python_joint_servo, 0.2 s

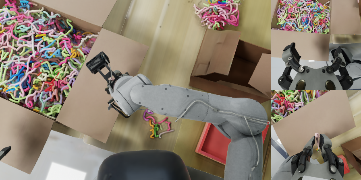R joints -1 -75 10 -97 -19 42 75, 444 73 278, 40 29 -87, 62 -78 2, 15. L joints 122 -65 -164 -129 -3 -40 -82, 247 455 331, 75 -29 -60, -35 -94 2, 121. Camera 186 4 1259, 22 -1 -98, -2 -100 0
right.servo_j([-0.013, -1.313, 0.179, -1.688, -0.338, 0.725, 1.313])
right.gripper.move(0.015)
left.servo_j([2.125, -1.134, -2.869, -2.244, -0.050, -0.690, -1.426])
left.gripper.move(0.121)

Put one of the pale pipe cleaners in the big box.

right.servo_j([-0.121, -1.503, 0.237, -1.469, -0.461, 0.613, 1.128])
right.gripper.move(0.000)
